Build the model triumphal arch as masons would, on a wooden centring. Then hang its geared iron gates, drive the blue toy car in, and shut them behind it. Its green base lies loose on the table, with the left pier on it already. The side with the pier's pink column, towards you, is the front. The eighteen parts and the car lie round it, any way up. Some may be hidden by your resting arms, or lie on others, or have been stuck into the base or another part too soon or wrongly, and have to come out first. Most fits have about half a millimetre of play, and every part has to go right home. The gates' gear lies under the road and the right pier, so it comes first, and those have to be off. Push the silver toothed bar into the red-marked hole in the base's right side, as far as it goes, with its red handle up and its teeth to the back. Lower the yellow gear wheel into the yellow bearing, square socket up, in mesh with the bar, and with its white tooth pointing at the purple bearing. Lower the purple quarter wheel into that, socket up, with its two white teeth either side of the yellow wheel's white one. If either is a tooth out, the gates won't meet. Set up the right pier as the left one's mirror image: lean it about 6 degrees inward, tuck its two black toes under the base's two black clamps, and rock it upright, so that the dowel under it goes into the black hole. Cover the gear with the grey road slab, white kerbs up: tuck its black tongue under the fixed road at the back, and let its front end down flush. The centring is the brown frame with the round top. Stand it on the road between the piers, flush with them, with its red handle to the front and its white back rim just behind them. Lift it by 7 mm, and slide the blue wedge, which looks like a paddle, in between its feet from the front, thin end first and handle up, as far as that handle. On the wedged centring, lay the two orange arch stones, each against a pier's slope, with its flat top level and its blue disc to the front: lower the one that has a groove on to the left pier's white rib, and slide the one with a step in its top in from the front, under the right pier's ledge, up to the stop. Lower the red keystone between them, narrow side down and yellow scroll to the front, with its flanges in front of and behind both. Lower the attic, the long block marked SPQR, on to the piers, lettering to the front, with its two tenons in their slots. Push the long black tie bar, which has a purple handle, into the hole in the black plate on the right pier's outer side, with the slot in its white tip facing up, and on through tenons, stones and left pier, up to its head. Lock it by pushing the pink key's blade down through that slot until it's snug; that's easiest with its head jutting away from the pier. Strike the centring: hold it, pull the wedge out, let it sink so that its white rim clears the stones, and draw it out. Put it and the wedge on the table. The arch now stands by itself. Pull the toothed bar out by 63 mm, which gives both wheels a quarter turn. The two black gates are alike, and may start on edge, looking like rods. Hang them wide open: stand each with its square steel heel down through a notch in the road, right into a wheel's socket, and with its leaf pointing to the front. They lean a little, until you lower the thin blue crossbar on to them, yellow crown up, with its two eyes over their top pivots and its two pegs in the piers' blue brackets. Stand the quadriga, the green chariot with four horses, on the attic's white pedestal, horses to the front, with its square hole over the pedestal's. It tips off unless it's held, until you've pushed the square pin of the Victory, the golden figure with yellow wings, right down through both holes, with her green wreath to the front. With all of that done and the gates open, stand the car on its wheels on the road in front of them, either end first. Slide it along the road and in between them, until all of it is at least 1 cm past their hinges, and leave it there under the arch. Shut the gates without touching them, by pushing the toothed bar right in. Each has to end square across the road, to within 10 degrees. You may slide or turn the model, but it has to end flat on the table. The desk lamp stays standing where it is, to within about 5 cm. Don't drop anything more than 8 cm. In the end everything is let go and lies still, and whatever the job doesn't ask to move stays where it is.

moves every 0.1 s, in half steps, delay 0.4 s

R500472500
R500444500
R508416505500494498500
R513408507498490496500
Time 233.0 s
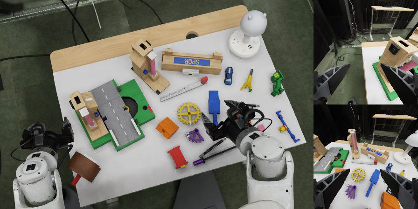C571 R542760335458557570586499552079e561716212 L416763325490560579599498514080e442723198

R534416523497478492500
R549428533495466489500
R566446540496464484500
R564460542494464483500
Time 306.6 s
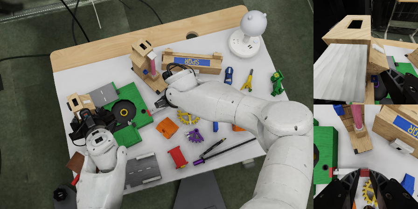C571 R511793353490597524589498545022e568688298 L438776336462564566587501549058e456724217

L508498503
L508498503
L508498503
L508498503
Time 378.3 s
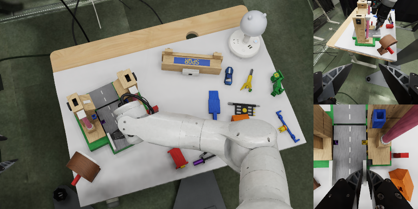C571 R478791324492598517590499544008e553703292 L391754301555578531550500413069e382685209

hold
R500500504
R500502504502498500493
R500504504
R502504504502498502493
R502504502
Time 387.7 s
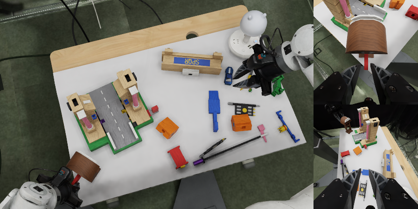C571 R555741349441580494490500599019e602662279 L433783281521592533585500448025e388691196

L504510504
L504506502500500500475
L502502500500500500475
L502500500500500500489
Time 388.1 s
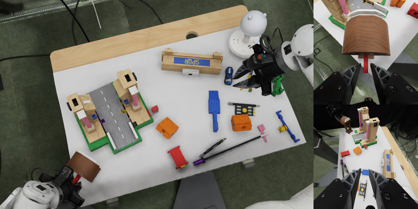C571 R555741349441580494490500599019e602662279 L433786282520592533585500448025e388692198

L502500500500500500491
L502500500500500500491
L502500500500500500491
hold
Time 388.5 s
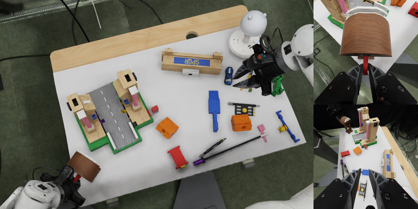C571 R555741349441580494490500599019e602662279 L433787282520592533585500448010e389692198

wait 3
L500478500
L500458500
L504442502502496500491
L510440501502490500491
L527440494502478500491
L539440492500468500491e522522476
L555448493500466496491e540546478
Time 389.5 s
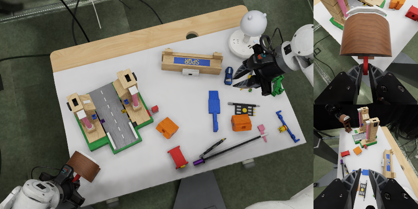C571 R555741349441580494490500599019e602662279 L434781282520592533586500448010e388691197

L552452505502466498491
L553464513502462496491
L552470523502464496491
L555484535500464498491e585576534
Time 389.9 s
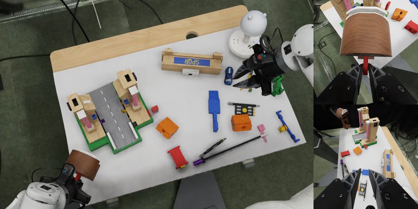C571 R555741349441580494490500599019e602662279 L438770281512593535594501465010e392694194

L556490549502464498491
L553502559502468498491
L548510561500470496491
L535512550500476498491e528522569
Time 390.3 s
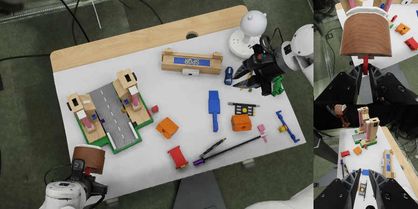C571 R555741349441580494490500599019e602662279 L448764283502593538600501492010e407708193

L531514551502478500491e513512572
L526518561502480502491
L534520565500478500491
L518512540500486500491
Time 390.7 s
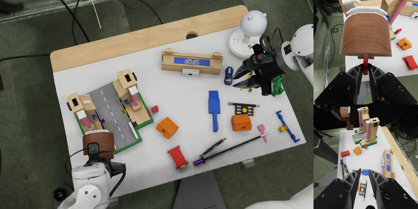C571 R555741349441580494490500599019e602662279 L458765295494593537598499518010e425721206

L520516538500486500491e526502543
L519522550500482500491e533500551
L525518557502484500491
L517512538500488500491
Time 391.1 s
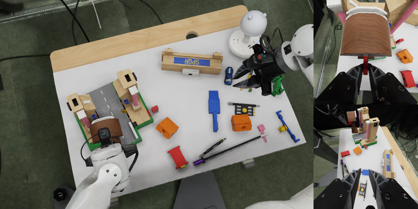C571 R555741349441580494490500599019e602662279 L464769305489592537595500530010e433723218

L507514531500490500491
L503516528500492500491
L502514526500494502491e535500513
L502508522e536500505
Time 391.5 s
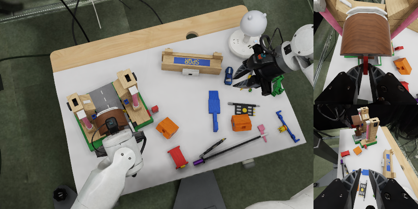C571 R555741349441580494490500599019e602662279 L468772313485592535592500540010e439723225

L503510512
L495512510
L491510511502498500491
L491508511e514500499
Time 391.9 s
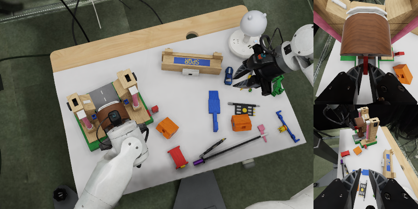C571 R555741349441580494490500599019e602662279 L469775319482592535590500544010e443723229

L491510511e518500498
L497512506
L496506504
L498500504
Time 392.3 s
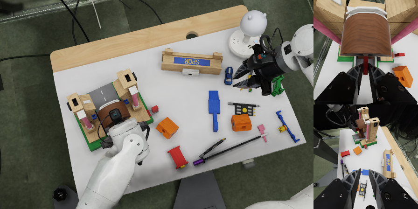C571 R555741349441580494490500599019e602662279 L468777321482592535589500545010e446723230

L498498504
hold
hold
hold
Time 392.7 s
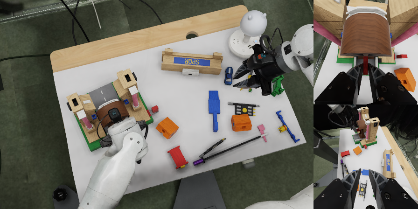C571 R555741349441580494490500599019e602662279 L468779321482592535589500545010e448723229

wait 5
L495500508
L491502515
L488502521
L488502523
L487500529e510494521
L487500531e512494523
L489500529
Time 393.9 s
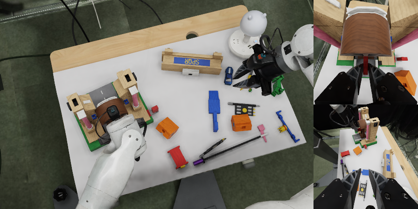C571 R555741349441580494490500599019e602662279 L466779324482592535589500545010e447723231

L488500525
L492498519
L496500516
L497500514
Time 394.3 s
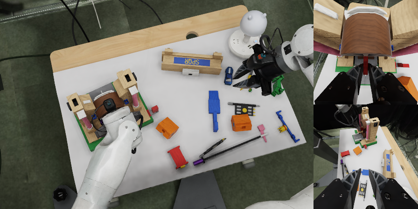C571 R555741349441580494490500599019e602662279 L463779329482592535589500545010e448721235

L497500514
L497500514
L499498510
L499502506
